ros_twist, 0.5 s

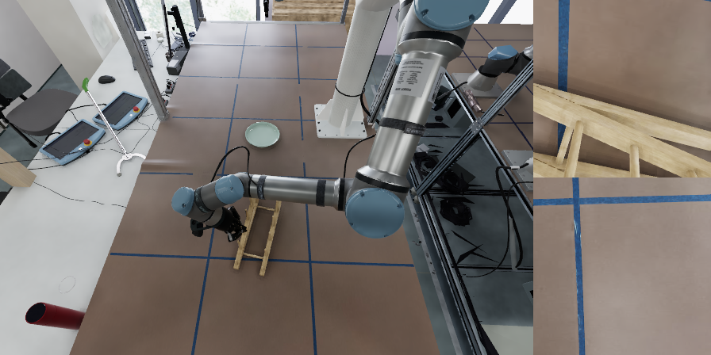R 422 -882 187, -6 -2 -100, -2 -100 3, 88. L 471 719 119, -46 -11 -88, 15 -99 4, 9. Camera 369 1106 1013, 2 -57 -82, -100 -3 0

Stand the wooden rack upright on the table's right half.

right_twist: {linear: {x: 0.000, y: 0.000, z: 0.000}, angular: {x: 0.00, y: 0.00, z: 0.00}}
right_gripper: {position: 0.088}
left_twist: {linear: {x: -0.001, y: 0.000, z: 0.067}, angular: {x: 0.00, y: 0.00, z: 0.00}}
left_gripper: {position: 0.000}
